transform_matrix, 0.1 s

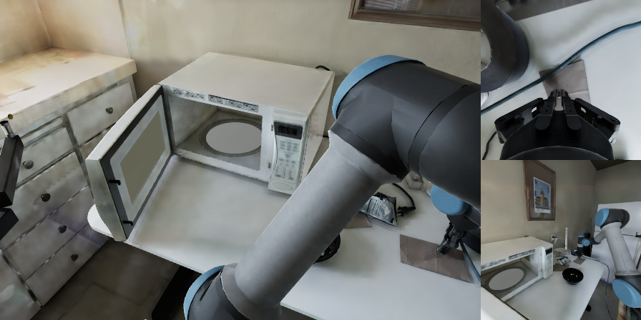R 569 -347 33, 0 0 -100, -96 29 0, 10. Camera -129 -6 728, 75 28 -60, 35 -94 1
matrix: -0.292 -0.956 0.000 0.569 -0.956 0.292 -0.001 -0.347 0.001 0.000 -1.000 0.033; gripper: 0.010

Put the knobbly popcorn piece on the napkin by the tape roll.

matrix: -0.294 -0.956 -0.002 0.569 -0.956 0.294 0.001 -0.346 0.000 0.002 -1.000 0.031
